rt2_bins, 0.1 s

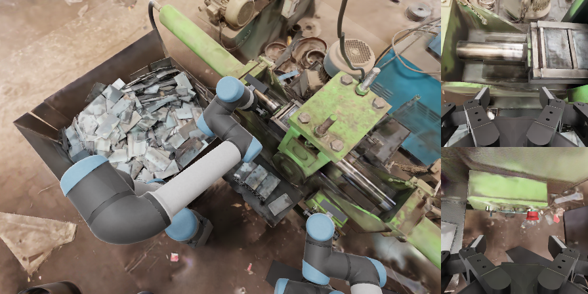R 256 -184 157, 25 -30 -92, -32 -92 22, 84. L 531 244 315, 45 -24 -86, -33 -94 9, 68. Camera 22 142 1153, 32 17 -93, 46 -89 -1

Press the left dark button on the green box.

0 128 128 128 128 128 128 1 128 128 128 128 128 128 52
